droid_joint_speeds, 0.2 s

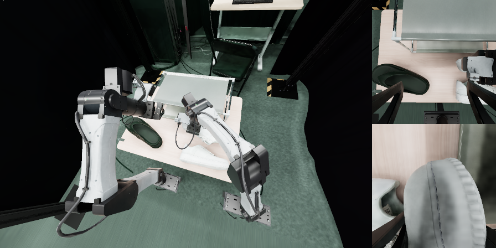R joints 46 122 113 -69 -5 -45, 312 110 128, 8 21 -97, 100 1 8, 66. L joints 14 77 99 -84 6 11, 274 276 316, 49 0 -87, 2 -100 1, 97. Camera 59 3 717, 40 23 -89, 27 -95 -13

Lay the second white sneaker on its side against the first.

[0.01, 0.02, 0.04, -0.03, 0.01, 0.01, 0.74, 0.00, 0.00, 0.00, 0.00, 0.00, 0.00, 0.00]
